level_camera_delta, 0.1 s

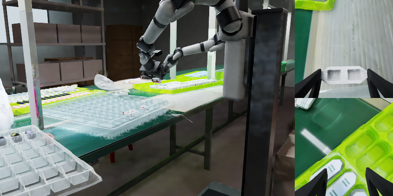R 40 241 1765, -67 74 -9, -5 7 100, 50. L 49 171 1364, 42 72 55, 79 0 -61, 60. Camera 304, 0 20 98, 100 1 0

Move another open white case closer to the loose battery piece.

R453497467492519514501 L500497501501501500459
